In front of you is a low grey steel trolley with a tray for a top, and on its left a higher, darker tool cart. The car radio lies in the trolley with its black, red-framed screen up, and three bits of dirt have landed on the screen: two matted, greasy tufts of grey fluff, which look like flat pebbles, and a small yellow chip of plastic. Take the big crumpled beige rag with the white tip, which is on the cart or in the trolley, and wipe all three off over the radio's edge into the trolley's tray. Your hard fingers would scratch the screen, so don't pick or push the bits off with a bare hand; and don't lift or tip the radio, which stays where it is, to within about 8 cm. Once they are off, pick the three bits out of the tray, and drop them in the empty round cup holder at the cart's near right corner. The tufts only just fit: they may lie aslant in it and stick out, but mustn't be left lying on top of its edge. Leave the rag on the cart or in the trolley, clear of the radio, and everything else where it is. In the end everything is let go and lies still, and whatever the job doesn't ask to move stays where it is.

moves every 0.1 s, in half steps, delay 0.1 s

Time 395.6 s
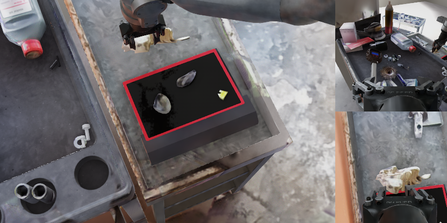C571 R484738369499599511596497528043e564631329 L383676284518559579598495481102e412640147

R514468500499494502490
R513468499497494501490
R512470496498494499490
R510474500500494500490
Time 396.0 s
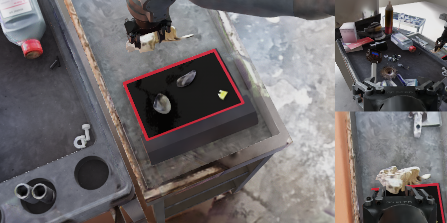C571 R488733367499600508594498534043e568627329 L383676284518559579598495481102e412640147

R512476496499494502490
R516476494499496502490
R519474494500496500490e518468498
R517476493500494500490e516466499
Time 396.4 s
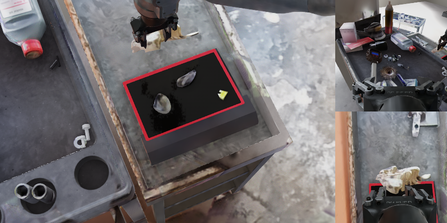C571 R491729366499600507593499537043e572624328 L383676284518559579598495481102e412640147

R514482497
R507490500
R500496500
R501496503
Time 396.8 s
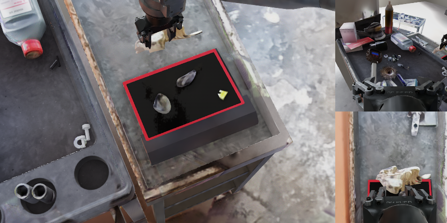C571 R492727364499600507592499540043e573621328 L383676284518559579598495481102e412640147

R501496506
R501496506
R501498506
R499498504
R499498504
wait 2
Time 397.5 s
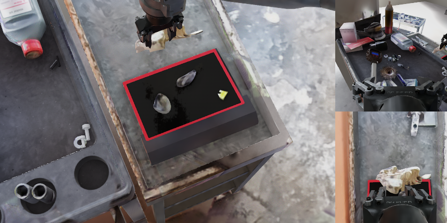C571 R493727365499600507592498539043e574620328 L383676284518559579598495481102e412640147

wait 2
R508498491
R517498483
R523498477498502499490
R523500477
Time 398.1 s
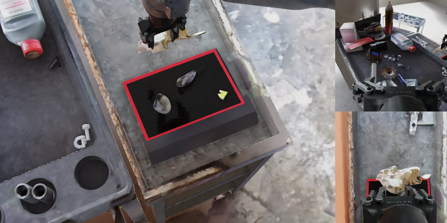C571 R494726364499600507592498538043e576620328 L383676284518559579598495481102e412640147

R522500479
R523502477
R523502477500502500490e521484495
R526502477e521482495
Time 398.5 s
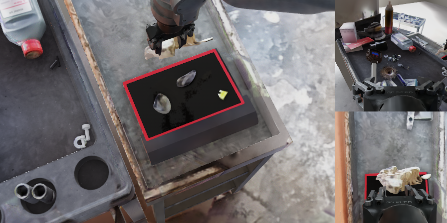C571 R499726359499600507593499537043e581618327 L383676284518559579598495481102e412640147

R526502477500502500490
R524502476
R523504474498502499490
R524502476
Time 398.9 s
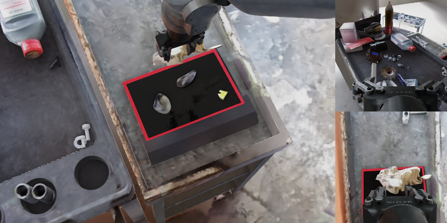C571 R503726356499600507594499535043e585616326 L383676284518559579598495481102e412640147

R517502483
R517504483500502500490
R518506478
R523506474498502499490
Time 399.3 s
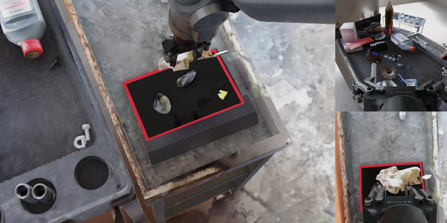C571 R507726352499600507594499533043e589616324 L383676284518559579598495481102e412640147

R523506474
R523506474498502499490
R523506474
R521506473497502498490
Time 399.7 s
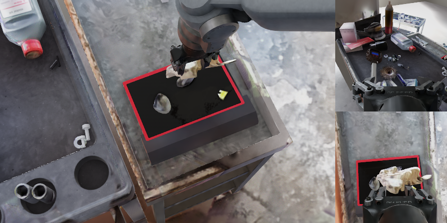C571 R510727348499600506595499532043e593616323 L383676284518559579598495481102e412640147

R521508473
R517508473
R518510471
R518510471500500500490
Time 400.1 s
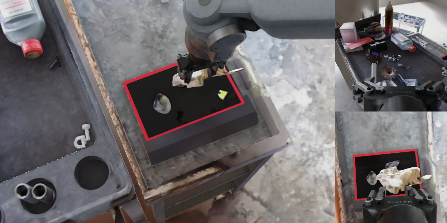C571 R514728343500600505595498531043e596616322 L383676284518559579598495481102e412640147

R519512469
R517512468500502500490
R513510475
R513512475
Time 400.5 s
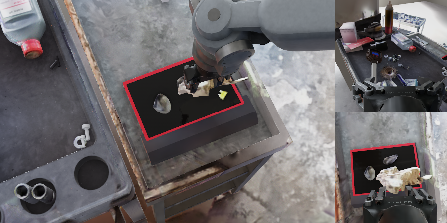C571 R517730339500600506596499529043e599617321 L383676284518559579598495481102e412640147

R513514475498500499490
R513518470496500499490
R513518470
R513518470498502499490
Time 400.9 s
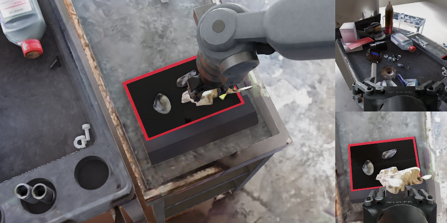C571 R519732334500600505596499528043e601618320 L383676284518559579598495481102e412640147

R509512477
R509512477
R512514476
R514518469
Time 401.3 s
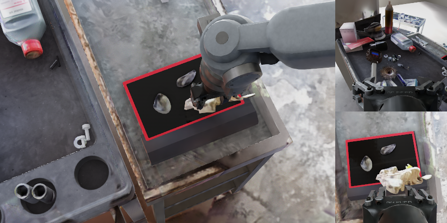C571 R520734331500600505596498527043e602619319 L383676284518559579598495481102e412640147

R512518469
R508512479
R507512476
R511510474
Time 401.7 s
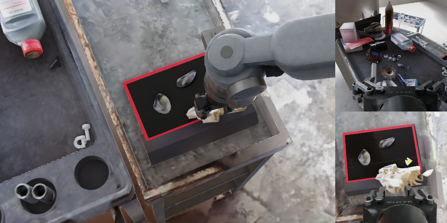C571 R522736327501600505596498527043e604621318 L383676284518559579598495481102e412640147

R513512468
R512512469
R508510474
R509510477e500492500
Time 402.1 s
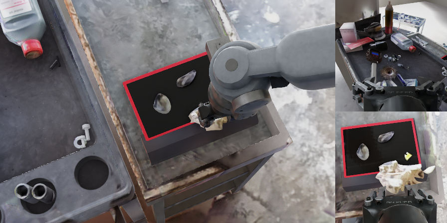C571 R524738322501600505596498527043e605621318 L383676284518559579598495481102e412640147

R508510479e499490502
R508508481
R506506480
R505506482
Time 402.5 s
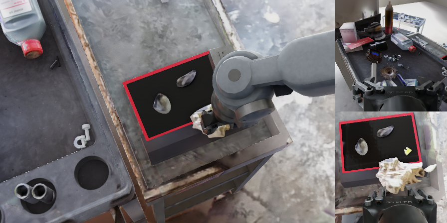C571 R525739319501600505596498527043e605620317 L383676284518559579598495481102e412640147

R505508482
R506508485
R506508485
R505506486e496492502
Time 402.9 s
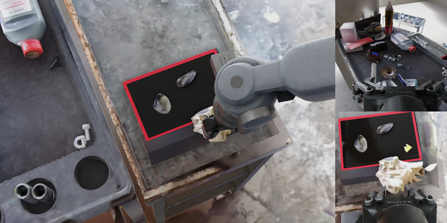C571 R526741317501600505596498527043e606621317 L383676284518559579598495481102e412640147

R505506486e496490502
R505506486
R505506486
R505506486
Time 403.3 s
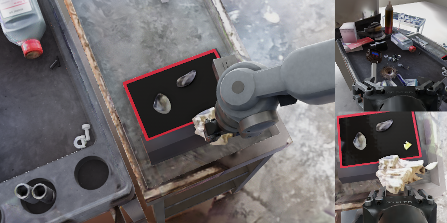C571 R527741315501600505596498527043e605620317 L383676284518559579598495481102e412640147

R505506486
R504506483
R504508483
R505506486
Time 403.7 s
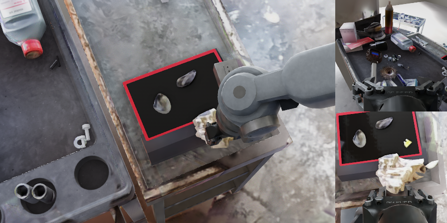C571 R527742314501600505596498527043e606620317 L383676284518559579598495481102e412640147

R505504489e496492502
R503502492e496492502
R502502494
R499502494
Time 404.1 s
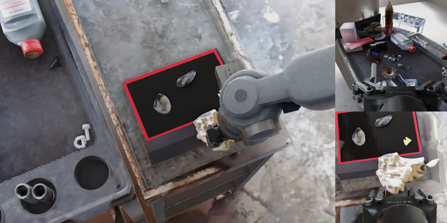C571 R528743313501600505596498527043e605620317 L383676284518559579598495481102e412640147

R501502496
R501502496
R501502496
R501502496
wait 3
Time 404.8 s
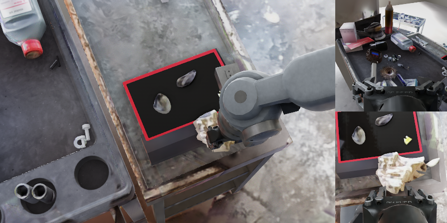C571 R528743312501600504596498528043e605620318 L383676284518559579598495481102e412640147

hold
R494496505
R488494511
R480496522
R478498528
R483500525
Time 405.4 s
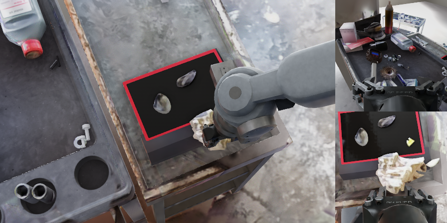C571 R525742315501600504596498528043e603620319 L383676284518559579598495481102e412640147

R488504521
R488508521
R485508521
R486506520
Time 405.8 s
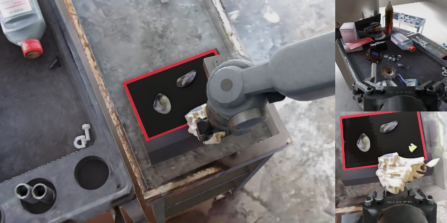C571 R523744318501600504596498528043e600620320 L383676284518559579598495481102e412640147

R489506519
R492506519
R493506517
R494506515
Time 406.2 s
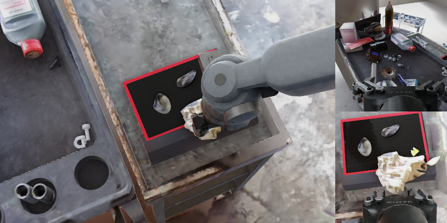C571 R521745320501600504596498528043e598621321 L383676284518559579598495481102e412640147

R493506514
R493504514
R494504513
R495504514
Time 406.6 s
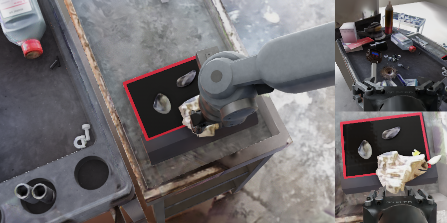C571 R520746322501600504596498528043e597622322 L383676284518559579598495481102e412640147

R495504514
R495502514
R495502514
R495502514
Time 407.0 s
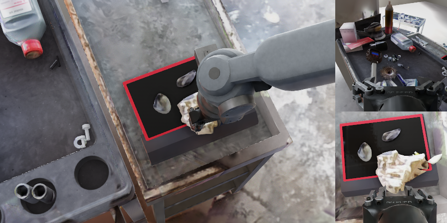C571 R520747324501600504596498528043e596622322 L383676284518559579598495481102e412640147

R494504513
R494504513
R494502513
R496500512
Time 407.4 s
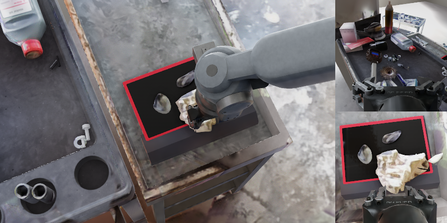C571 R519748326501600504596498528043e595623322 L383676284518559579598495481102e412640147

R497500508
R498500506
R498500503
R498498503
R499498504
R499498504
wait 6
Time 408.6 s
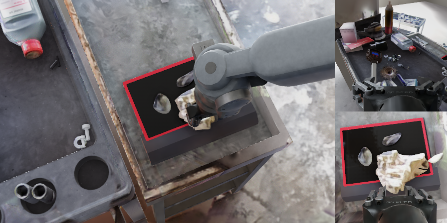C571 R518748326501600504596498528043e594623323 L383676284518559579598495481102e412640147

R495504511
R491506523
R488506528
R491506516
R491506516
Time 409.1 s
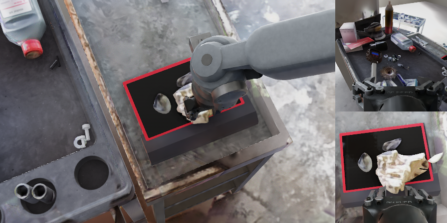C571 R517748331501600504596498528043e593623323 L383676284518559579598495481102e412640147

R489506519
R486506527
R486508527
R491506516
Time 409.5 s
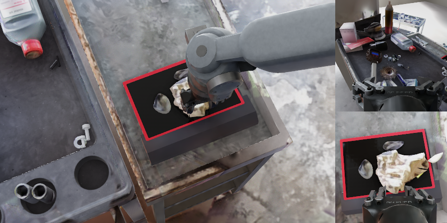C571 R515750336501600504596498528043e591624324 L383676284518559579598495481102e412640147

R491506516
R489506519
R486506527
R486506527
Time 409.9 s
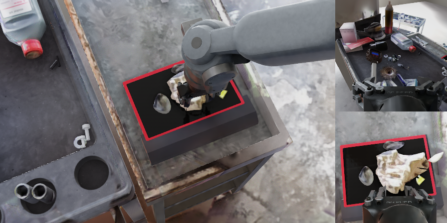C571 R514750339501600504596498528043e588624325 L383676284518559579598495481102e412640147

R490506518
R490506515e481494506
R489506519e478494507
R491506528
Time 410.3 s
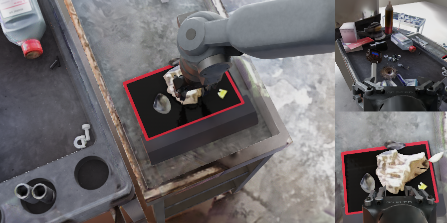C571 R511751344500600504596499528043e585625326 L383676284518559579598495481102e412640147

R489506529
R493506517
R491506516
R489506519
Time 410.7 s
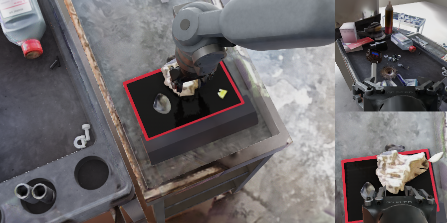C571 R510752349501600504596498528043e582625327 L383676284518559579598495481102e412640147

R485506526
R486506527
R491506516
R491506516
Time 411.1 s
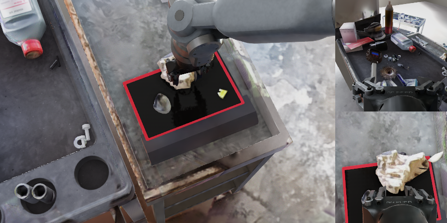C571 R508753354501600504596498528043e579626327 L383676284518559579598495481102e412640147

R489506519
R486504527
R489504519
R489498519
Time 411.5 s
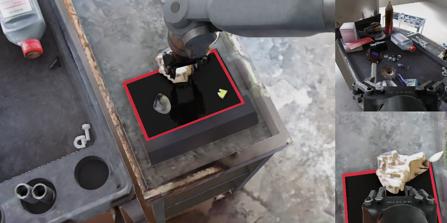C571 R506753358501600505596498528043e576627328 L383676284518559579598495481102e412640147

R487494518
R486488524
R486490520502500501490
R487484518503500502490
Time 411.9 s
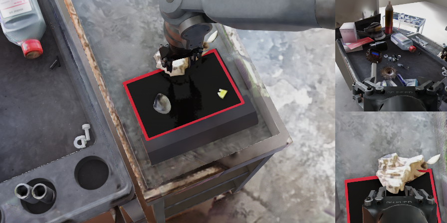C571 R504752362501600504596498528043e574627328 L383676284518559579598495481102e412640147

R489480516503498502490
R487476518506496502490
R487478518506496502490
R487478515
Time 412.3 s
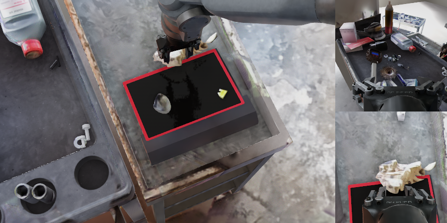C571 R502748366500600507596498528043e573625328 L383676284518559579598495481102e412640147

R490486508
R491482506
R491478503502498501490
R487470508
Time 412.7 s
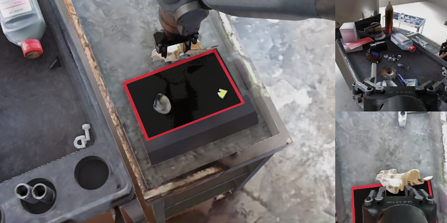C571 R501745367499600508596499529043e573623328 L383676284518559579598495481102e412640147

R488472504502496501490
R489472505
R489478502
R488478496
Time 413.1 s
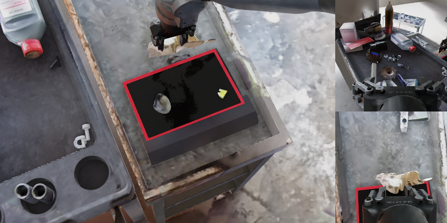C571 R499738369498600509595499531043e573620328 L383676284518559579598495481102e412640147

R488476489e508500498
R488474486e511502498
R485476483
R488476482
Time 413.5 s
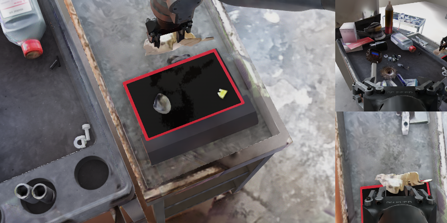C571 R497734367498600509595499530043e574619328 L383676284518559579598495481102e412640147

R488472486
R490478490
R495490494e507508500
R496498495e507514500
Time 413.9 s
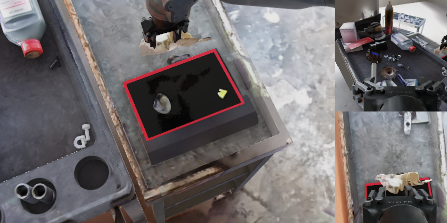C571 R495730366498600509595499531043e574617328 L383676284518559579598495481102e412640147

R499502494
R499502494
hold
hold
